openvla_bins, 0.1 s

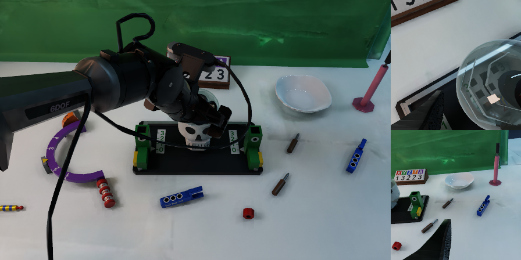R 311 126 386, -4 -60 80, 99 7 10, 100. L -1 -28 614, 26 19 95, 87 38 -31, 100. Camera 537, 3 -67 -75

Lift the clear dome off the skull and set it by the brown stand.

128 128 128 128 128 128 255 129 129 132 128 128 128 255
